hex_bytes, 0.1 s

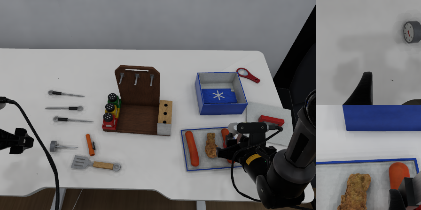R 219 555 257, -2 65 76, 100 0 2, 34. L -353 475 215, 2 94 34, 100 -1 -4, 80. Camera 634, 0 83 56, 100 0 0

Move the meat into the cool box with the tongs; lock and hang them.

8327F57D4800800800B8F800800800800800800330
